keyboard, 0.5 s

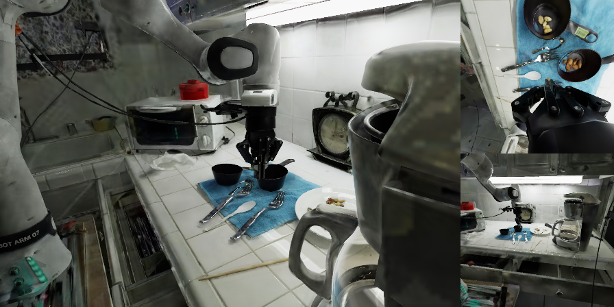R 52 298 614, -7 98 -16, 84 15 52, 9. Camera 374, -3 36 93, 100 7 0

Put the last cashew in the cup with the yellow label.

> a37 r1 w42 i2 q5 x9
